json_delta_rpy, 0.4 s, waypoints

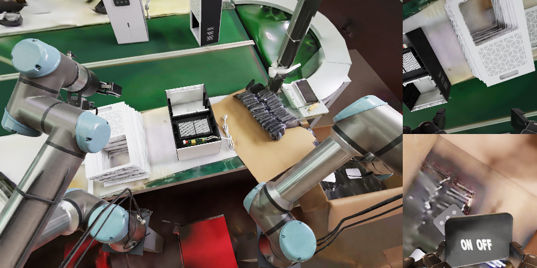R 479 -681 -112, 0 0 -100, 66 75 0, 83. L 376 360 412, 47 -1 -89, 2 100 0, 88. Camera -91 6 1000, 50 3 -87, 9 -100 1

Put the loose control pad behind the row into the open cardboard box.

{"right": {"position": {"x": -96.5, "y": -4.4, "z": -136.2}, "rotation": {"roll": 0.1, "pitch": 0.2, "yaw": 0.0}, "grip": 0.49}}
